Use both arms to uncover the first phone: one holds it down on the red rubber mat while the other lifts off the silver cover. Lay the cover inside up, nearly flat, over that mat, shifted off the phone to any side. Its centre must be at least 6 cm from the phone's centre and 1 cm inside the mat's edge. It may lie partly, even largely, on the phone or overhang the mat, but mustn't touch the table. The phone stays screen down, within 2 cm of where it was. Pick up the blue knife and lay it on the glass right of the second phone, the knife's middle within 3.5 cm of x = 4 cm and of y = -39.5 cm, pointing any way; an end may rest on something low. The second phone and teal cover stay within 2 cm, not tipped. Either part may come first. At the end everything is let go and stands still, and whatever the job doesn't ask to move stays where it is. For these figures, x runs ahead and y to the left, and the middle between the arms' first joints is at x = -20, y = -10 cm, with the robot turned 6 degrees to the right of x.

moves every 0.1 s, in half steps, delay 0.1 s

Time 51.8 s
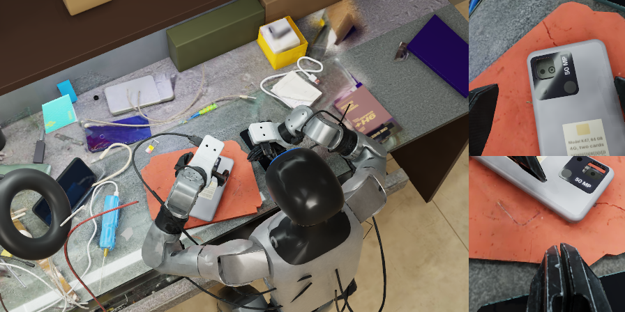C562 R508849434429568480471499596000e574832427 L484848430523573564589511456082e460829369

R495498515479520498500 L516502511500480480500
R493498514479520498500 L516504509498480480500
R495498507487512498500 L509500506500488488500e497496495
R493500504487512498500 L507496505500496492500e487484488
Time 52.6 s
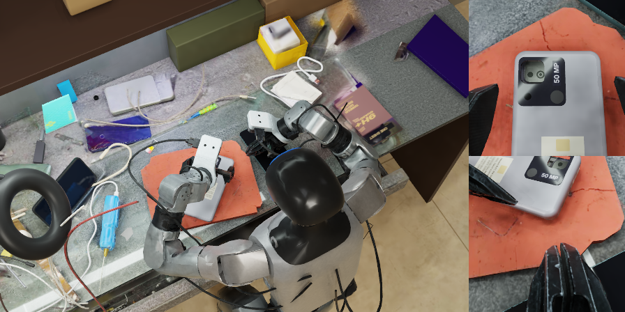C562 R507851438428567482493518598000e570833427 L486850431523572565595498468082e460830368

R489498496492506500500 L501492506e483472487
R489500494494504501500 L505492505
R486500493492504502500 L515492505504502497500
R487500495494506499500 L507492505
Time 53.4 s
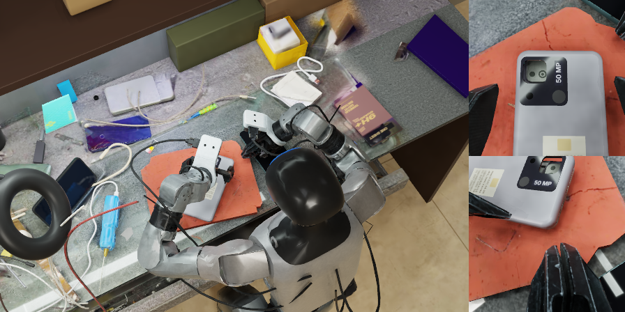C562 R504853437428567483502528596000e565835426 L485850431521572566595499470082e458826367

R487502498496506501500 L511492506
R490500500 L505490507
R494498501e499494504 L503490505
L503490505
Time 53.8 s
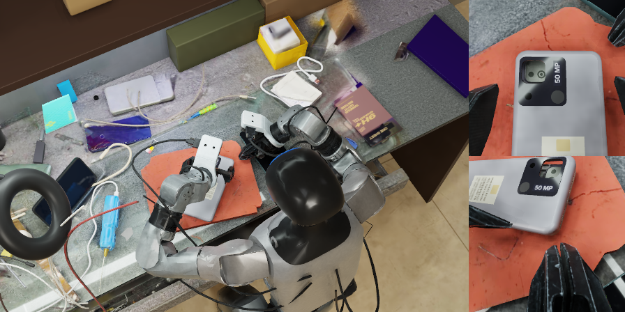C562 R503853437427566484506530595000e564836425 L486851431522572565595499469082e457825366

R496496491 L503490505
R492494489 L503490505
R495494493 L503490505
R495494493 L503490505
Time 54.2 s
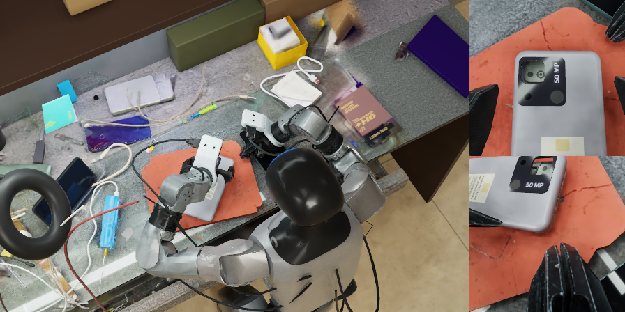C562 R503854438427567485507530595000e564836426 L486851431522572565595499469082e457825366

R494494491 L503490505
R495494493 L503490505
R495494493 L503490505
R495494493 L503490505
R494494491 L503490505
R494494491 L503490505
R495494495 L503490505
R497494495 L501490506
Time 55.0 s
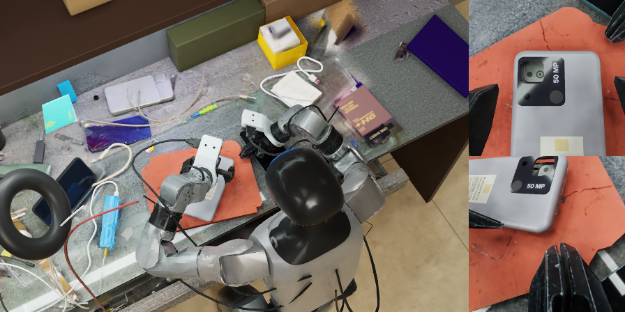C562 R503854437427567484507530595000e564836426 L486851431522572565595499469082e457825366

R496496493 L501490506
R497496495 L501490506
R497496495 L499490506
R497496495 L501490506
R497496495 L502490508
R497496495 L501490506
R497496495 L501490506
R497496495 L503490505
R497496495 L502490508
R497498495 L501490506
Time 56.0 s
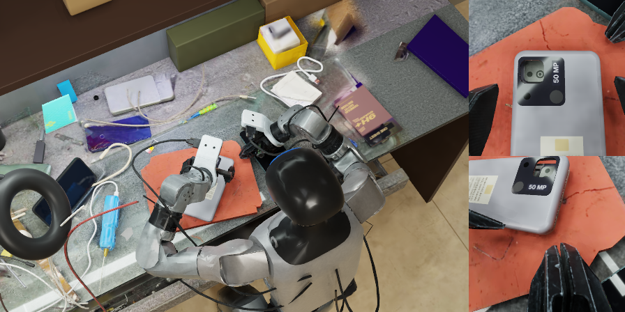C562 R503853437427566484506530595000e564836426 L486851431522572565595499469082e457825366

R497498496 L503490505
L501490506
L501490506
L503490505
L501490506
R497504496498498498500 L504494511506502499500
R495506495 L509496515506502499500
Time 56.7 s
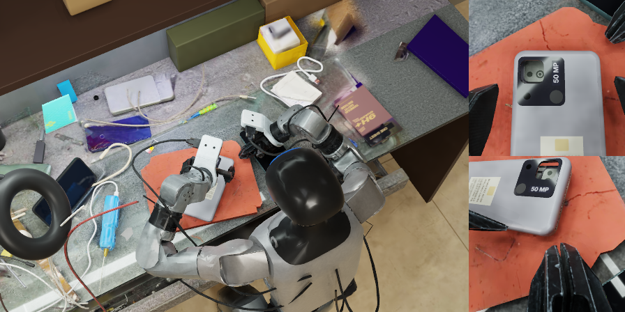C562 R502853437427566484506530595000e564835426 L486851431523572565595498469082e457825366

R495508493 L507498517508500500500
R495508495500500498500 L509498515506500501500
R497508496 L507498515506500501500
R500508498 L507496513
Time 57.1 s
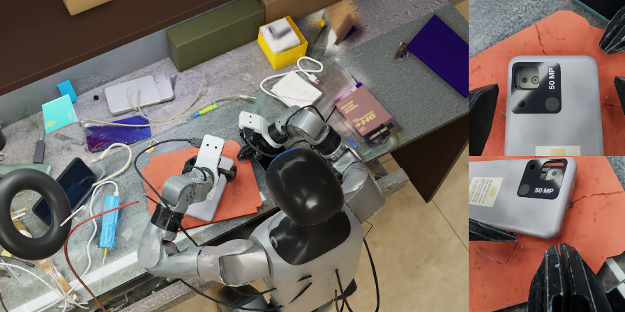C562 R501854436427566482505531595000e563836426 L488852432524571566595498468082e458826367

R500508498499502496500 L502498512
R497510496 L502500508
R495512495 L502502508
R496512499499502496500 L502502508
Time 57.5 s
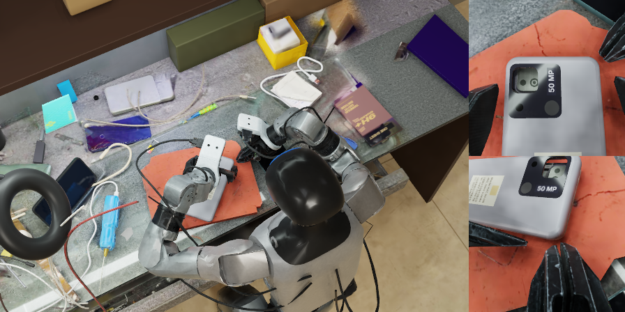C562 R501854435428567482505531595000e562836425 L488853433523571566595499468082e458827367

R498510500e505496503 L504498507
R501510504e507494505 L504498509
R501504496 L504500509
L504502507
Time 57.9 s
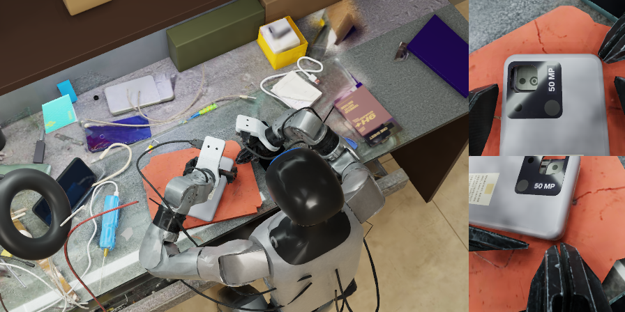C562 R500856435429568483507531595000e562836426 L488854433523571566595499468082e459828366

L502500508
L504498507
L504498507
L504496507
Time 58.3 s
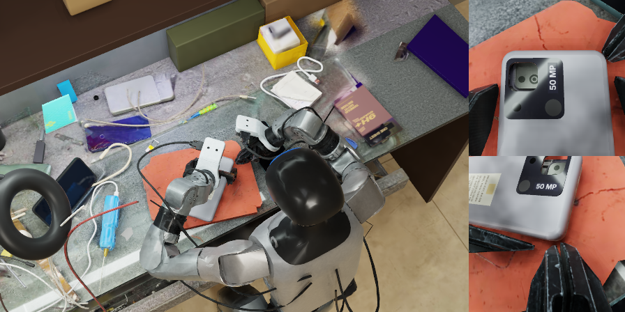C562 R500856435429568482506531595000e563836426 L488856433523571566595499469082e459829366

L504492507
L504492507
L504492507
L504492507
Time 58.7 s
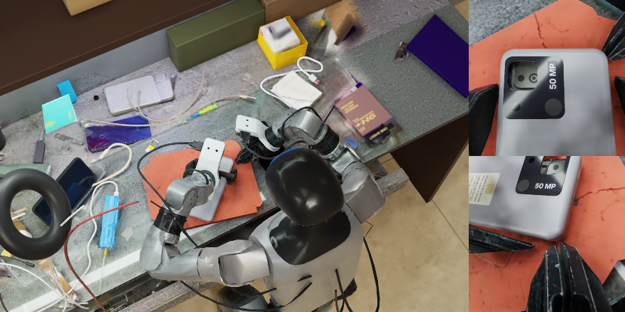C562 R500856435429568482507531595000e563836426 L488856433523571566595499469082e459829366

L504492507
L504490507
L501492506
L501494504
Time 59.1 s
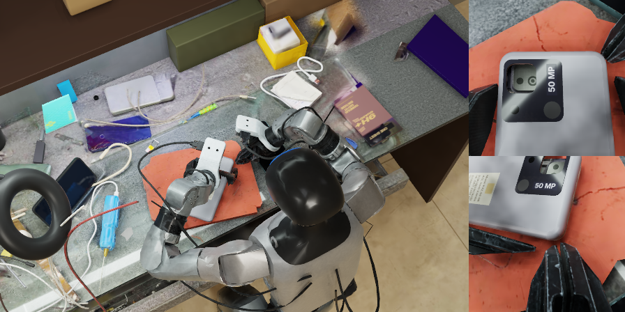C562 R501856435429568482507531595000e563836426 L488856433524570567595499468082e459829366

L501494504
L501494504
L501494504
L501494504
L501494504
L501494504
L501494504
L501494504
L501494504
L501494504
L501494504
L501494504
L500496502
L500496502
L500496502
L500496502
L500498500502500500460
L500500500502500500460
L500500500502500500460
L500500500500500500460
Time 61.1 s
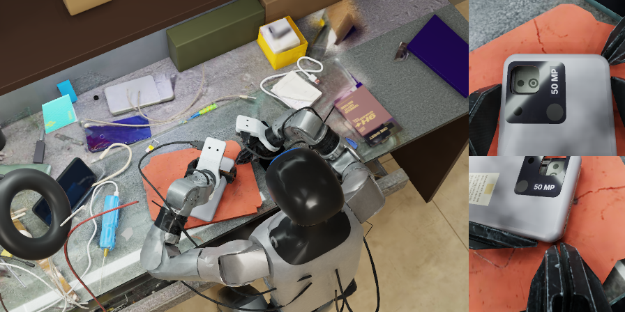C562 R501856435429568482507531595000e563836426 L488856433523570568595499468075e459829366

L500500500500500500460
hold
R498500498 L500496500502500500490
R496500499 L500494500504500497490
R491500498 L500494500
R489500494 L500494500504500499490
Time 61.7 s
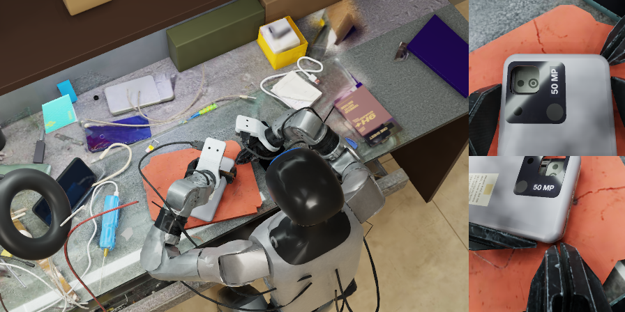C562 R500856435429568482507531595000e563836426 L488856433523569568595499468075e459829365

R491498496 L500494500
R491496494 L500494500504500497490
R488494492500496502500 L502492502
R488494492e499492506 L505492503
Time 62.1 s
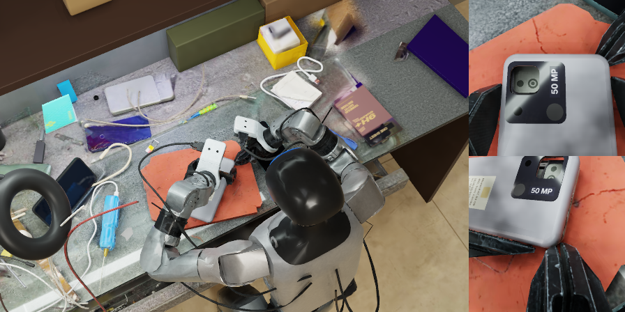C562 R499856434429569483508532595000e562836425 L488856433524569568595499468075e459830365

R487494488e501492506 L509492504504502497490
R487492484497494505500 L511490504505502495490
R487492484497494507500 L513490504505504495490
R484490481497492507500 L517488505505504493490
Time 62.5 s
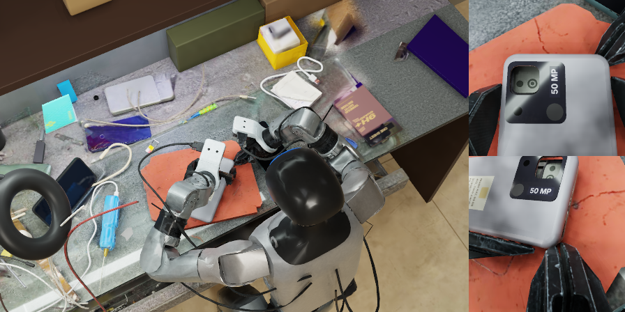C562 R499856434430569484508531595000e562835426 L488856433523569569595500468075e459830365

R484488479497492507500 L519488504505506493490
R484488479497490507500 L521488504505506493490
R481488477497490507500 L523488504504506491490
R481488475496490509500 L523486504504506491490
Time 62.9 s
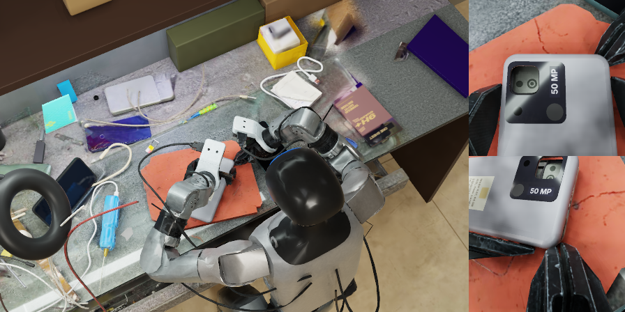C562 R499856434430569484508531595000e562835426 L488856433523569569595500468075e459830364

R481488477496490509500e499494504 L523488504504506491490
R481488477496490509500e499494504 L521488504504506491490
R483488475495490507500 L521488504504506491490
R483488477495492507500 L521488504504506491490
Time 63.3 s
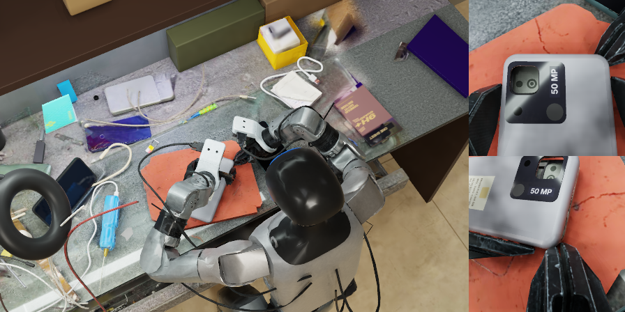C562 R499856434430569483508531595000e563834427 L488856433523569569595500468075e459830364

R483488477495492507500 L521488504504506491490
R483488477495490507500 L521488504504506491490
R483488477495490507500 L521488504504506491490
R483488477495490507500 L521488504504506491490
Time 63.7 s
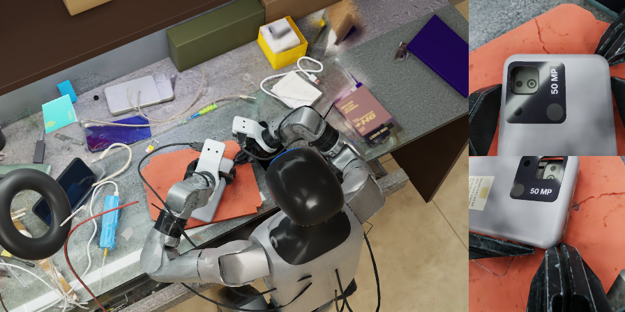C562 R499856434430569483508531595000e563834427 L488856433523569569595500468075e459830364

R483488477495492507500 L521488504504506491490
R483488477496492509500 L521488504504506491490
R483488477495492507500 L521484504506506491490
R485490476495492507500 L521482504508506490490
R485490476495492507500 L523480504510506490490
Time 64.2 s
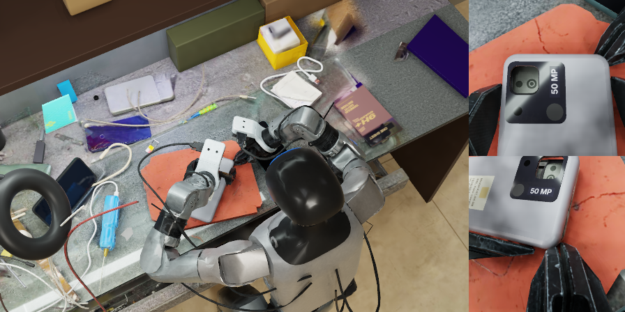C562 R499856434430569483508531595000e563834427 L488855433523568569595500468075e459830364

R485490476495492507500 L523478504510506490490
R485490476495492507500 L525476503512506489490
R485490476495492507500e503492505 L525474503514506487490
R486490478495492507500e505490507 L523474504514506487490
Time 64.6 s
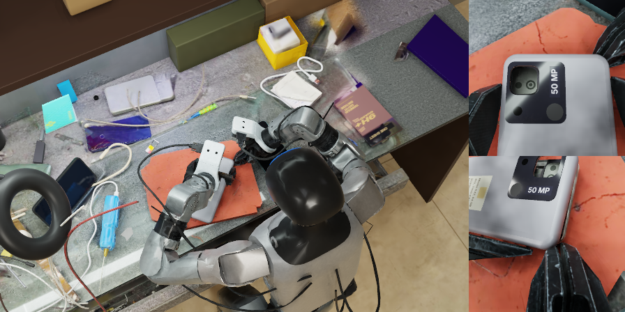C562 R499856434430569483508530595000e563834427 L488854433523566571595500469075e459830363

R485490476493492507500 L523474504514508487490
R486490478495492505500 L521472504514508489490
R488490480495492505500 L521472504514506489490
R488490480495492505500 L521472504514506489490
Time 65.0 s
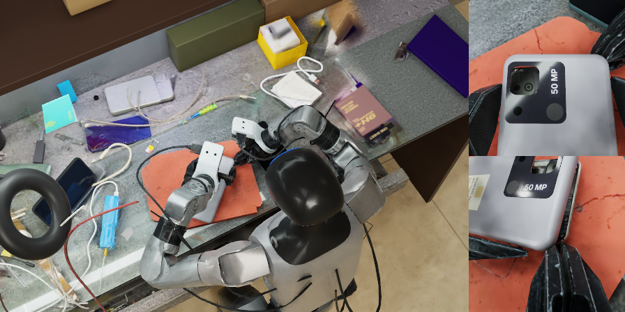C562 R498856434430569483507531595000e564832428 L488853433525562574595499468075e459831360

R488490480495492507500 L521472502516506489490
R488490480495494507500e505488507 L515476503515504491490
R488490482495494505500e505488507 L511480504511504494490
R488490480495492505500 L511486504505504495490
